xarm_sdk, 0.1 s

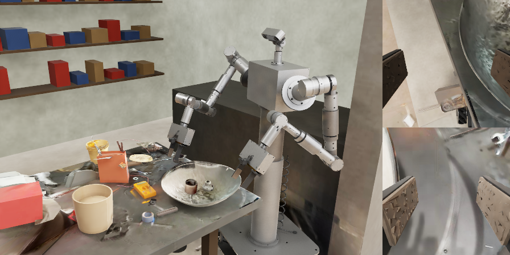R 529 -12 108, 42 20 -88, 30 -95 -7, 53. L 377 438 167, 58 -1 -82, 0 -100 1, 78. Camera 1018 1616 884, -32 -88 -34, -94 34 0
right.set_servo_cartesian([528.8, -11.8, 108.1, -175.3, -27.4, 15.4])
right.set_gripper_position(581)
left.set_servo_cartesian([376.6, 437.7, 166.7, 179.3, -35.2, 0.4])
left.set_gripper_position(849)

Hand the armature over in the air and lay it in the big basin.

right.set_servo_cartesian([563.6, -182.7, 85.0, -176.4, -24.9, -5.3])
right.set_gripper_position(575)
left.set_servo_cartesian([375.6, 439.9, 165.7, 179.3, -35.1, 0.4])
